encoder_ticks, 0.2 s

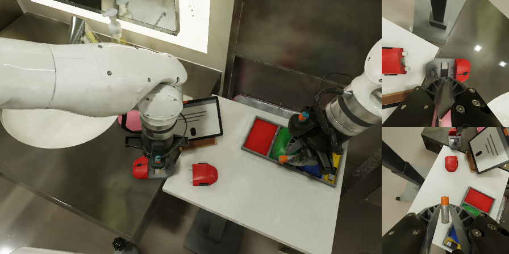R joints 54 -41 -61 -91 54 4 74, 407 -227 158, -5 34 -94, 99 17 1, 14. L joints -40 -81 53 -93 -28 -23 -59, 419 87 49, 2 14 -99, -22 97 14, 8. Camera 85 -56 705, 56 8 -83, 15 -99 0
2657,1583,1356,1017,2661,2096,2896,14,1591,1126,2647,991,1727,1789,1382,8

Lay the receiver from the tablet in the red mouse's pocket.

2657,1583,1356,1017,2661,2096,2896,0,1570,1154,2646,973,1706,1806,1386,12
